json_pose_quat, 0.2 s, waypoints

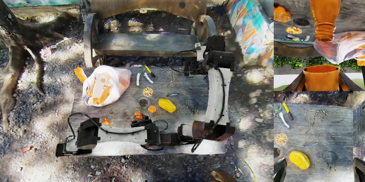R 274 -361 309, 48 -2 -88, -2 -100 2, 98. L 108 -67 144, 81 12 -58, -18 98 -4, 40. Camera -156 -42 937, 47 -3 -88, -9 -100 -1
{"right": {"position": [0.274, -0.361, 0.309], "rotation": [0.010, 0.968, -0.006, 0.249], "gripper": 0.098}, "left": {"position": [0.108, -0.067, 0.144], "rotation": [0.458, -0.089, 0.884, 0.023], "gripper": 0.040}}

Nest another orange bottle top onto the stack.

{"left": {"position": [0.106, -0.065, 0.129], "rotation": [0.481, -0.060, 0.874, 0.038], "gripper": 0.029}}
